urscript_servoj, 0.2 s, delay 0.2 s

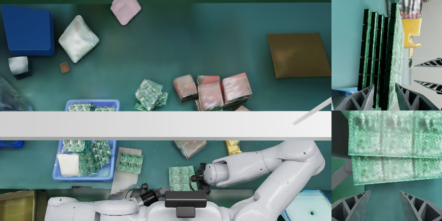R joints 7 -44 -58 -135 60 38 -8, 164 -103 77, -1 22 -98, 100 6 0, 30. L joints 82 -29 7 -101 -115 -16 -37, 124 39 38, 42 -86 -30, 13 -27 95, 23. Camera 52 45 1311, 36 1 -93, 1 -100 -1
servoj([0.1194, -0.7706, -1.0136, -2.3615, 1.0403, 0.6650, -0.1389]) # right
rq_move(161) # right
servoj([1.4238, -0.4979, 0.1161, -1.7564, -2.0022, -0.2800, -0.6415]) # left
rq_move(184) # left

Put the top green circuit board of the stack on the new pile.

rq_move(162) # right
servoj([1.4251, -0.5304, 0.1078, -1.7128, -2.0094, -0.2691, -0.7291]) # left
rq_move(192) # left
